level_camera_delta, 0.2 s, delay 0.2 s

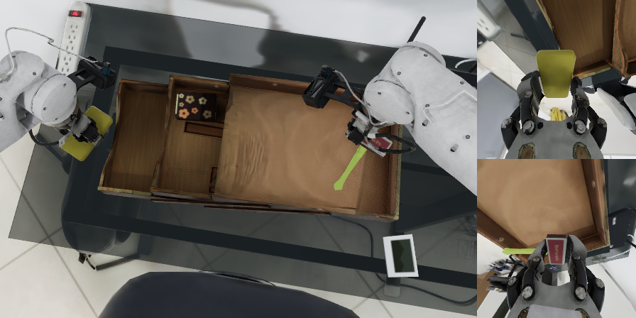R 232 867 273, -5 100 3, 58 0 81, 37. L -313 916 282, 0 100 1, 84 0 -55, 55. Camera 1068, 0 97 24, 100 0 0

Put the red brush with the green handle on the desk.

R613502473499521500463 L500500500500500500460
